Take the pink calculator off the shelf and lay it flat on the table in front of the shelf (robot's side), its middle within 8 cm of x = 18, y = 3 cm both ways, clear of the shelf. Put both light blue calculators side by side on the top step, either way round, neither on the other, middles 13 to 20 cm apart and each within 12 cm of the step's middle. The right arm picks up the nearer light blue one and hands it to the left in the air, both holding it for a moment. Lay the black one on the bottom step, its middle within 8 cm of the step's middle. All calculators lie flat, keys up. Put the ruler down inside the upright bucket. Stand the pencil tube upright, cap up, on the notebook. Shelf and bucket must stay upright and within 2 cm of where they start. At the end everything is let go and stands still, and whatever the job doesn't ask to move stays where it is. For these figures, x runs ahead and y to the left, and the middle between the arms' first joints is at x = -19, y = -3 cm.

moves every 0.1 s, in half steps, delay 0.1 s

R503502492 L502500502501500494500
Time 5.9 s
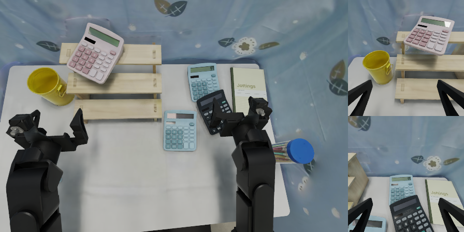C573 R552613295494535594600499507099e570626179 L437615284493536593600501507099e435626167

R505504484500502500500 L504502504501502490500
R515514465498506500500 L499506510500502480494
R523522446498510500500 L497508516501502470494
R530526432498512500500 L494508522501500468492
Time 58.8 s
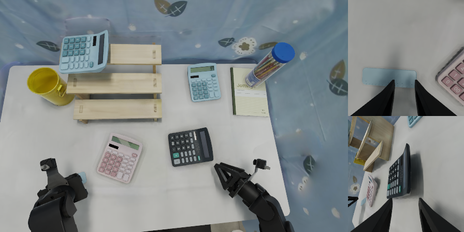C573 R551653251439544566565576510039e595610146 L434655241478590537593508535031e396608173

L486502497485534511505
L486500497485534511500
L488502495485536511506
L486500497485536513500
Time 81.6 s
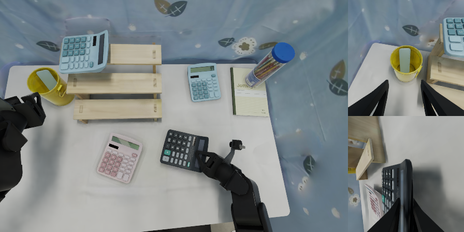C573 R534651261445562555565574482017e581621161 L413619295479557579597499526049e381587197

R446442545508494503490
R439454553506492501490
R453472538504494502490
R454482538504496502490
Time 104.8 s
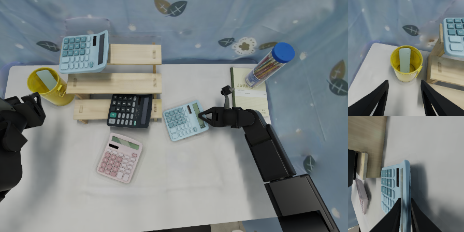C573 R539658295425563521566572521014e598608213 L413619295479557579597499526049e381587197

R495506493
R495504493
R497496494
R499490494
R501488494
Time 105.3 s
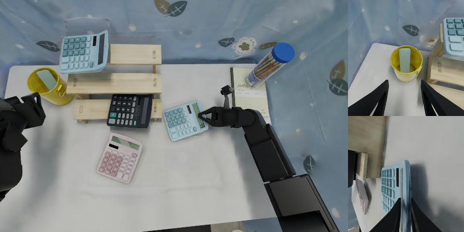C573 R538658295425563521567572520014e598608213 L413619295479557579597499526049e381587197

R503486494
R501488494
R499490494
R498494496
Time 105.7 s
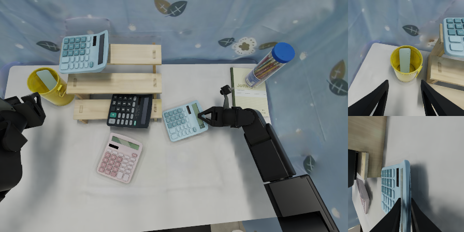C573 R538657295426564520567572520014e598609213 L413619295479557579597499526049e381587197

R498494496
R500494498
R500494500
R502496500
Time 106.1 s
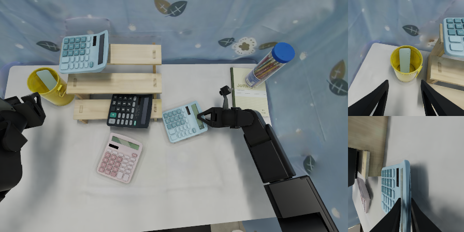C573 R537657294425563520566572520014e598609212 L413619295479557579597499526049e381587197

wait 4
R506498501
R512498499
R522500496
R524500496
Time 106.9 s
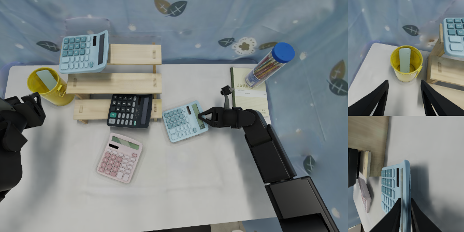C573 R538656294425563520566572520013e599609212 L413619295479557579597499526049e381587197

R522500496
R518500498
R514500497
R514502495
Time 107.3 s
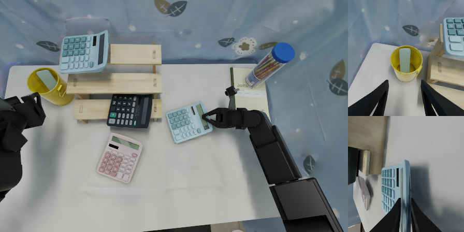C573 R542656293425563520566572520013e601608211 L413619295479557579597499526049e381587197

R516502495
R516500495
R512500499
R506500499
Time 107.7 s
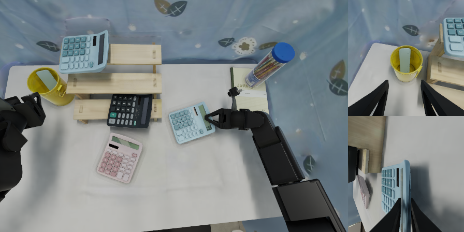C573 R544656293425563520566572520013e602607210 L413619295479557579597499526049e381587197

hold
hold
R502490500
R500478500502502500490
R500448504506506499490
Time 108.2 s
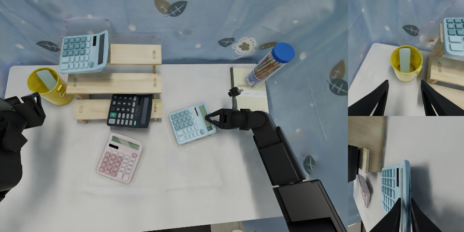C573 R544655292425563520566572520013e603607209 L413619295479557579597499526049e381587197

R496426502508508499490
R492406503512506501490
R488400503514506503490
R490402503514508501490
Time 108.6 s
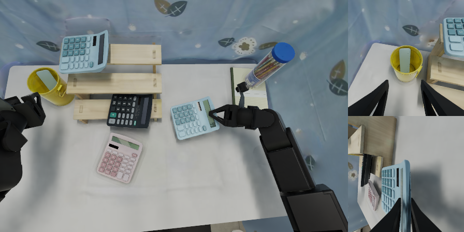C573 R545642293427563528568571517013e605606206 L413619295479557579597499526049e381587197

R490404501512508501490
R488408503510506501490
R485412507510506499490
R479420516510506499490e484506519
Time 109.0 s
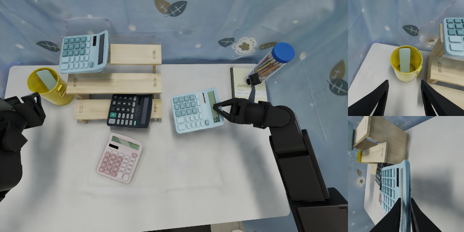C573 R543626293429561535569571515013e607606205 L413619295479557579597499526049e381587197

R476416526512506499490e477506532
R468418539512508503490
R453428538510504505490
R448442542508502503490
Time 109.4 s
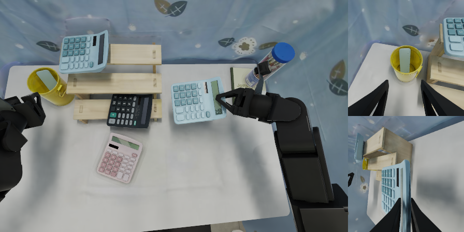C573 R541613297432561542571570513013e604606209 L413619295479557579597499526049e381587197

R444452543506502503490
R440462549502502502490
R439472553
R437486559498502502490
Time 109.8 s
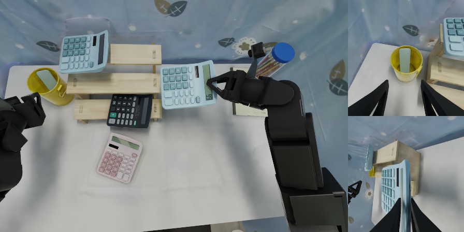C573 R532606304433559545570570512013e598605219 L413619295479557579597499526049e381587197

R438496563494504501490
R454500546
R456498548498502500490
R453504554496502500490
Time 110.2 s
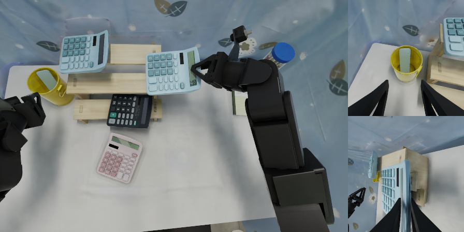C573 R523605313433560544569571509013e589604229 L413619295479557579597499526049e381587197

R449500550
R445498549496502500490
R447502556496504500490
R450500548
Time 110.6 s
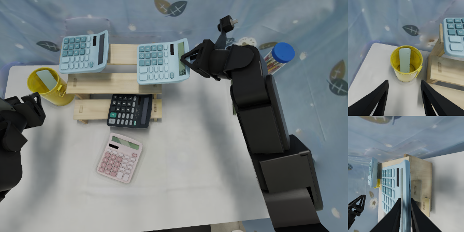C573 R516606321433561543569572506013e582602236 L413619295479557579597499526049e381587197

R450498544496500500490
R458504543
R458500543496500498490
R470496525
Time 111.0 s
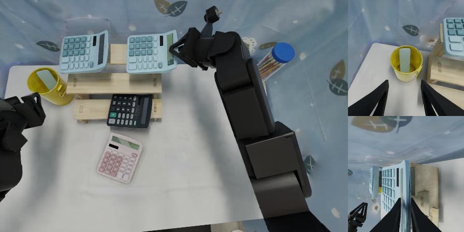C573 R508608328433561542568573503013e575599242 L413619295479557579597499526049e381587197

R478504520
R480512518
R479510516
R479504514
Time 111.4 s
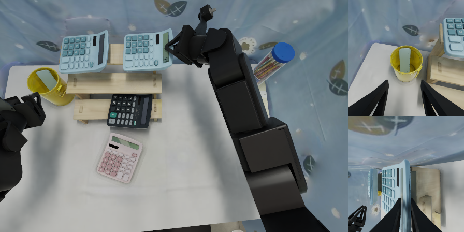C573 R506610331433562541569573502013e572598245 L413619295479557579597499526049e381587197

R483500515
R483502513
R481502510
R479502510
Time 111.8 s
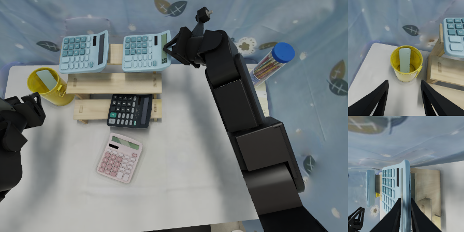C573 R505613332433562541569573502013e571598245 L413619295479557579597499526049e381587197

R479504510
R483500509502500500529
R485496507500500500529
R487496507500500498524
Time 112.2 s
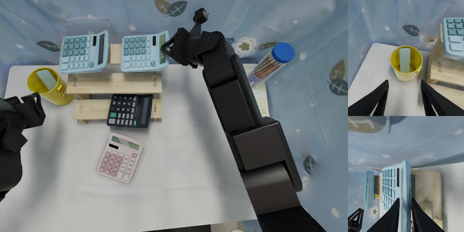C573 R503614332433561542568573502027e570598245 L413619295479557579597499526049e381587197

R490498505500498498505
R490498505
R489496507
R490496505
